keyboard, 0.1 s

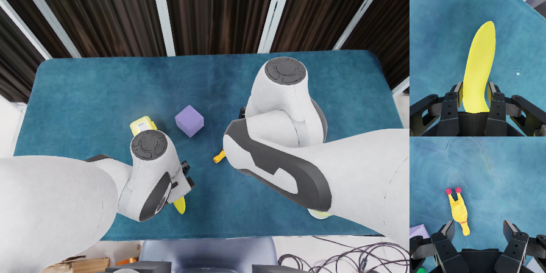R 129 694 280, -1 100 1, 46 1 -89, 70. L -111 796 183, 0 100 0, -84 0 -55, 35. Camera 860, -1 92 39, 100 1 0

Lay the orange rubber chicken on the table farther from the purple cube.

R> a6 f9 w4 q1 x1 L> f2 x35
